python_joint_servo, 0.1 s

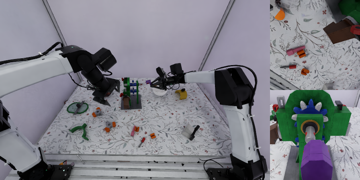R joints 17 131 99 -10 -69 -45, 466 -94 159, -2 97 -24, 100 3 4, 19. L joints -45 99 99 -71 4 -106, 269 122 239, 17 -28 -95, 85 -44 28, 82. Camera -74 2 598, 74 3 -67, 2 -100 -2
right.servo_j([0.294, 2.285, 1.727, -0.177, -1.200, -0.779])
right.gripper.move(0.019)
left.servo_j([-0.778, 1.722, 1.734, -1.244, 0.077, -1.855])
left.gripper.move(0.082)

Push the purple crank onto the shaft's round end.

right.servo_j([0.307, 2.314, 1.747, -0.171, -1.238, -0.743])
right.gripper.move(0.000)
left.servo_j([-0.776, 1.725, 1.736, -1.248, 0.081, -1.851])
